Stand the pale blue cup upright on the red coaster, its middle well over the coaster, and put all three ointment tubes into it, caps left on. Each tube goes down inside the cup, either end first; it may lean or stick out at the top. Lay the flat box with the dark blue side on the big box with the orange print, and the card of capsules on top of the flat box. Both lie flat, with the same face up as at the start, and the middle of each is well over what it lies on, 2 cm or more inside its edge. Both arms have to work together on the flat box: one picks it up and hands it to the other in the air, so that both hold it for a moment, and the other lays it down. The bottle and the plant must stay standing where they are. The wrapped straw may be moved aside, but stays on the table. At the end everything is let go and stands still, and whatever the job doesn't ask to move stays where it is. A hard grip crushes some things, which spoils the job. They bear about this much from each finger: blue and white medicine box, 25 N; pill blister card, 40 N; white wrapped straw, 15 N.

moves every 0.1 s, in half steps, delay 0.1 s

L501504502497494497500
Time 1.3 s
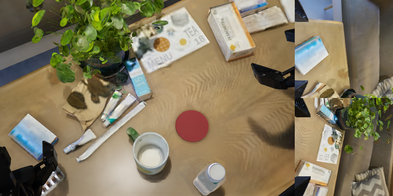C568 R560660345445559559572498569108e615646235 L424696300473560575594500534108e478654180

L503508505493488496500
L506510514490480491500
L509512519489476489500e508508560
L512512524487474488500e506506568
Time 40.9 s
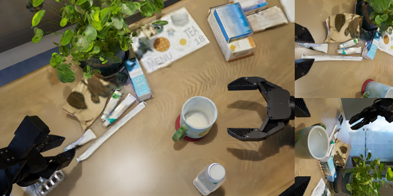C568 R540693324405529511513502599108e642621266 L451700300541581543571502430034e413610198

R530458550493532488500 L491536525489528511495
R531462546492530485500 L490536522491526510495
R529462543492530485500 L492542512494516507500
R527462545494530486500 L494550507495506505500
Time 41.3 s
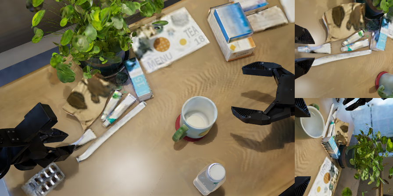C568 R546686336413538532537505593108e649608268 L449707304542586530557501418030e415612209

R526464542491530487500e517444505 L499534498
R527464545491530487500e514460487 L502514494
R528460547493532488500 L499504496
R527456551493532488500 L499504498
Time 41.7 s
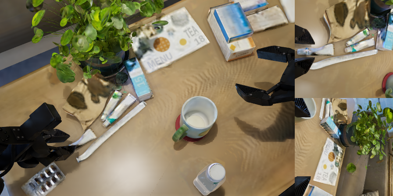C568 R553680346427549548558506581108e652598269 L449711305541587528555500417029e417614213

R527456551493532488500 L499504498
R523456550495530488500 L501502496
R512468532498518493500
R507470529499514496500
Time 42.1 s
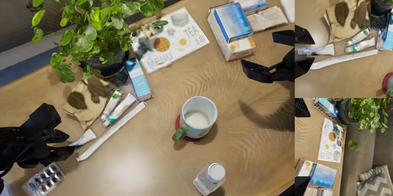C568 R559674355444558559575504566108e653595268 L449712305541587528555500417029e417614213

R511476528498516493500
R507472529500514494500
R504476524499510496500
R501482517501506498500
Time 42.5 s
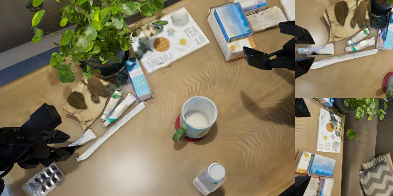C568 R562670360455563563582502557108e652594271 L449712305541587528555500417029e417614213

R502484515501506498500
R503488511499506498500
R501486513501506498500
R501486513501506498500
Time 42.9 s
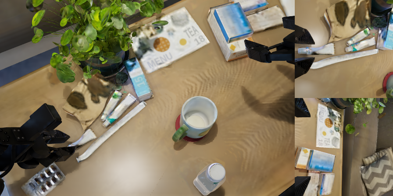C568 R563668362458564565584501554108e652594272 L449712305541587528555500417029e417614212

R499488510500504500500
R499488512500504500500
R502492509
R500494506
